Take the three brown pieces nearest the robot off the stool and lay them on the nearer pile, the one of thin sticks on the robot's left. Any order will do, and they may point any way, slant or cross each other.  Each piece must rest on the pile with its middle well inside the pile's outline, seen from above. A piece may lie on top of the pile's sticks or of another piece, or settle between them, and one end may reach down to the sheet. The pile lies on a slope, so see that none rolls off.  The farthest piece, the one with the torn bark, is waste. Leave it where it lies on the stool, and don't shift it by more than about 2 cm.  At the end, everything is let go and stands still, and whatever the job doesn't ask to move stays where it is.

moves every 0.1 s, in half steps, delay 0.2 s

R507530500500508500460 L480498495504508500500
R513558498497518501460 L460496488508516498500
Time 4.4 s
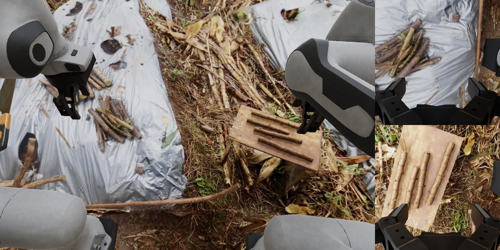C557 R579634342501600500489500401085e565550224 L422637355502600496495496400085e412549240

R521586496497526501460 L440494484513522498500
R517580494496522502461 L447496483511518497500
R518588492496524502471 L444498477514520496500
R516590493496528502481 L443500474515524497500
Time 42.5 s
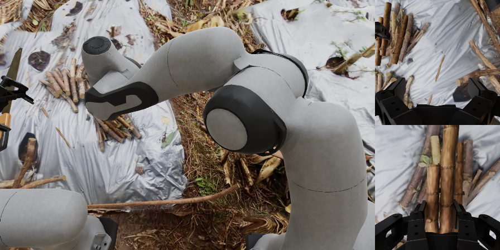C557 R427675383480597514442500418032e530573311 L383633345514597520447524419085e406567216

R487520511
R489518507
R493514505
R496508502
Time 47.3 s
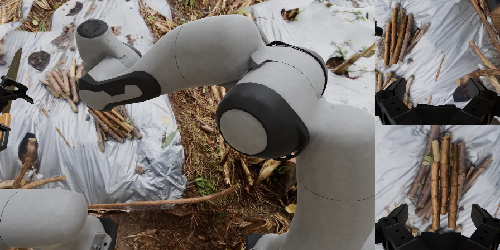C557 R429661381480597514441500419085e534566306 L383633345514597520447524419085e406567216

hold
hold
R499504502
hold
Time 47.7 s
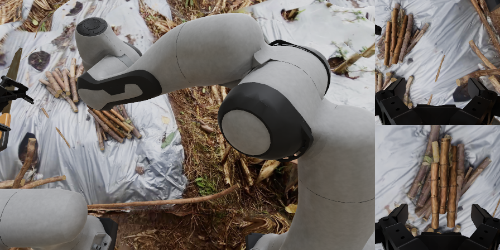C557 R430661381480597514442500419085e534565306 L383633345514597520447524419085e406567216

hold
hold
hold
hold
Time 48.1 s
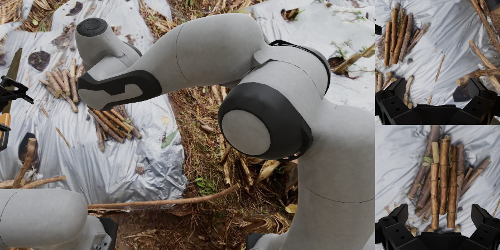C557 R430661381480597514442500419085e534565306 L383633345514597520447524419085e406567216

hold
hold
hold
hold
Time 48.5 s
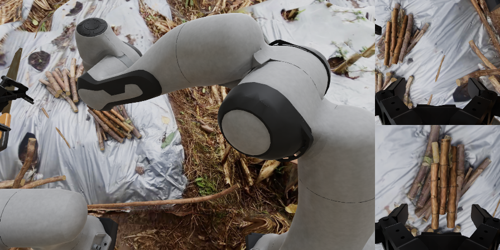C557 R430661381480597514442500419085e534565306 L383633345514597520447524419085e406567216

hold
hold
hold
hold
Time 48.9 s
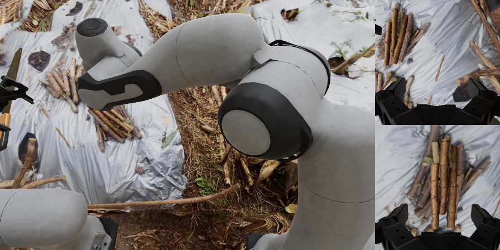C557 R430661381480597514442500419085e534565306 L383633345514597520447524419085e406567216

hold
hold
R498498503
done
